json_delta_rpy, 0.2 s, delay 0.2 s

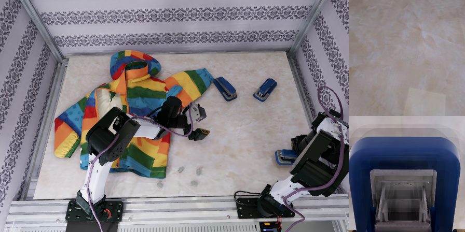R 178 -456 36, -5 3 -100, -100 3 5, 56. L 327 -110 53, 14 -91 -39, -99 -16 1, 84. Camera -150 8 953, 49 1 -87, -2 -100 -1

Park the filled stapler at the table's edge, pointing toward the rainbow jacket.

{"right": {"position": {"x": 1.0, "y": 0.3, "z": -7.5}, "rotation": {"roll": 0.2, "pitch": 0.2, "yaw": 0.1}, "grip": 0.42}}
